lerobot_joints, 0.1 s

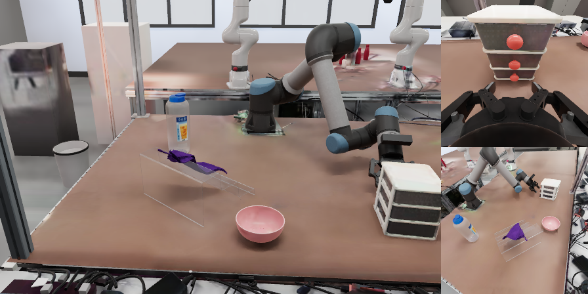R joints -150 -42 100 -194 -119 25, 637 393 44, 78 -9 -61, -12 -99 0, 85. Camera 1681 -124 632, -92 -4 -40, -4 100 0
{"j1.pos": -149.6, "j2.pos": -41.7, "j3.pos": 100.1, "j4.pos": -194.1, "j5.pos": -118.6, "j6.pos": 25.0, "grip.pos": 100}

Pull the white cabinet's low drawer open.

{"j1.pos": -150.3, "j2.pos": -40.1, "j3.pos": 98.6, "j4.pos": -194.3, "j5.pos": -118.4, "j6.pos": 24.8, "grip.pos": 53}
